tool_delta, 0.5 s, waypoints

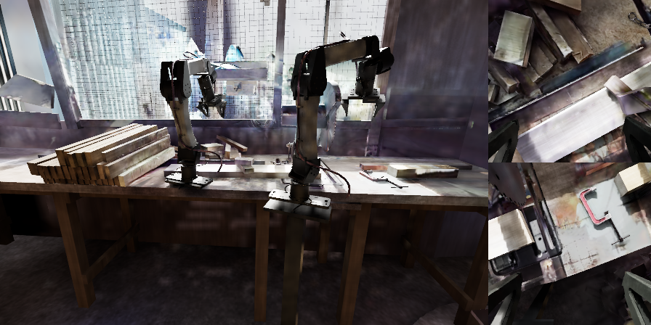R 449 52 910, 20 88 42, 91 0 -41, 90. L -147 79 1183, 21 91 37, 87 0 -49, 90. Camera 356, 0 27 96, 100 0 0

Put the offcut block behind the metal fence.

L459589568473493573500
